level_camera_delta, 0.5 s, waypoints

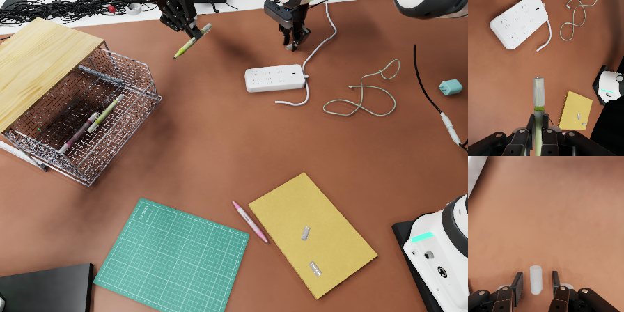R 184 704 905, 1 100 -1, -58 1 81, 40. L -109 471 652, 59 71 -39, 59 -71 -39, 12. Camera 716, -2 85 53, 100 3 0

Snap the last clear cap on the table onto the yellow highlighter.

R500499502500500501460 L500501500500500500488
